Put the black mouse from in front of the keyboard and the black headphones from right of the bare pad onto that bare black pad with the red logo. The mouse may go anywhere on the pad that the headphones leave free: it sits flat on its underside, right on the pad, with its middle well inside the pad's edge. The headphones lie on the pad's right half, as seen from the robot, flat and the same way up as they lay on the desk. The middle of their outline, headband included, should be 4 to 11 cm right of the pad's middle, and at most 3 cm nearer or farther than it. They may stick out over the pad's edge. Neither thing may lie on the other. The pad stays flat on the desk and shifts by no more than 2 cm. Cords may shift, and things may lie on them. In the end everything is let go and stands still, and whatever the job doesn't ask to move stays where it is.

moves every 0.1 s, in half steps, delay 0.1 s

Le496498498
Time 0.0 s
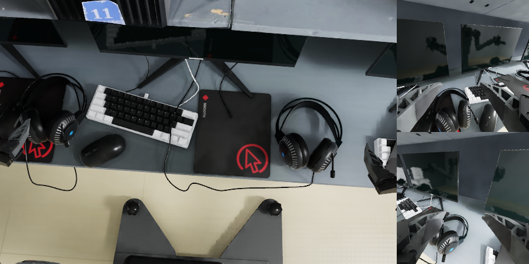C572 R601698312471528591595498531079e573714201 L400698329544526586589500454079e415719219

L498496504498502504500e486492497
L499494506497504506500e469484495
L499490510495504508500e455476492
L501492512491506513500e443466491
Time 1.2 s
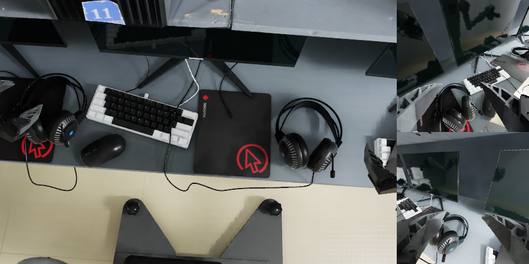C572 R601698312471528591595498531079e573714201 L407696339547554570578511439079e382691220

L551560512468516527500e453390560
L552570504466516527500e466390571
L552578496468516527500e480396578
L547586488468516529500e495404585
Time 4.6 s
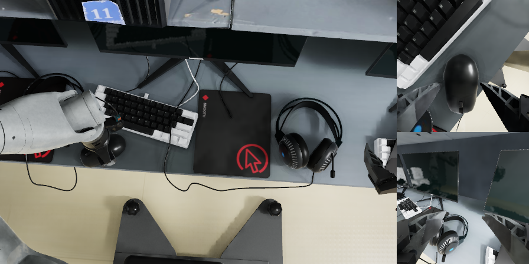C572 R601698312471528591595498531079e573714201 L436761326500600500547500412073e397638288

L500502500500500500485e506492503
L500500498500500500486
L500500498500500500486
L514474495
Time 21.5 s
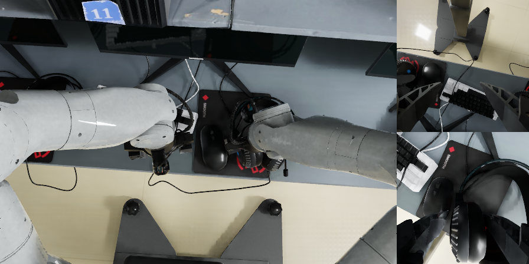C572 R532751326485597520594508532070e590637277 L481726313500600500401500487078e434603284

hold
R507468489
R513436483
R517418487
R523418484
R534426479
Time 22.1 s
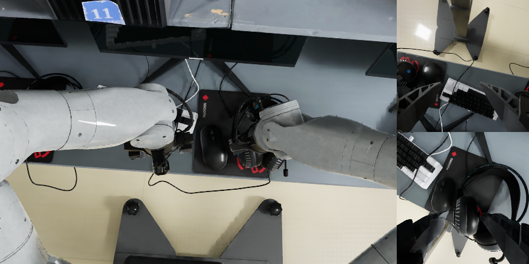C572 R535739322485597519594508533070e595632270 L481726313500600500401500487078e434603284

R546434476
R554444473502502502509
R558448473502502502509
R535470483502502502505
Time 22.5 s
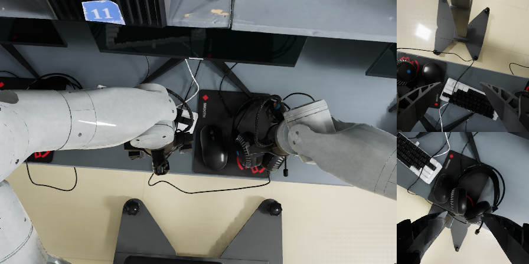C572 R544727317485597519594508533076e603629256 L481726313500600500401500487078e434603284

R510488499
hold
hold
hold
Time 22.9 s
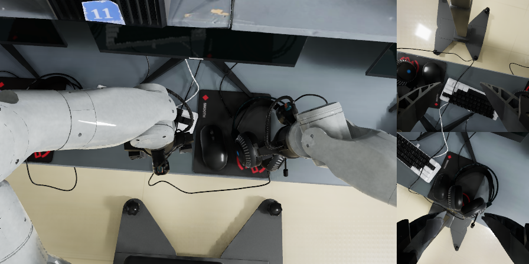C572 R547724316485597521594508532078e606630250 L481726313500600500401500487078e434603284

hold
hold
hold
hold
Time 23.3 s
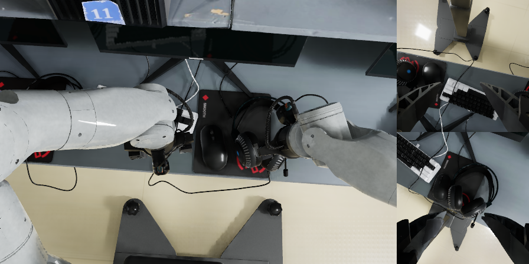C572 R547724316485597521594508532078e606630250 L481726313500600500401500487078e434603284

hold
hold
hold
hold
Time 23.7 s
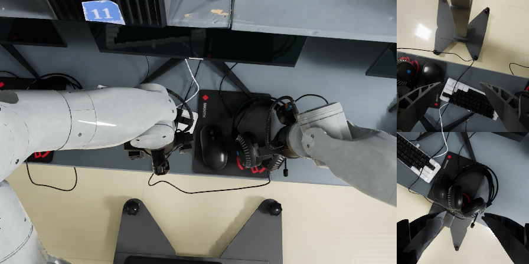C572 R547724316485597521594508532078e606631250 L481726313500600500401500487078e434603284

hold
hold
hold
hold
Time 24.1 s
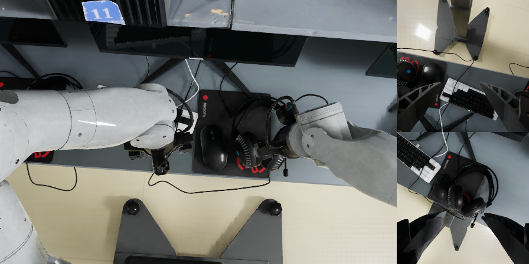C572 R547724316485597521594508532078e606631250 L481726313500600500401500487078e434603284

done
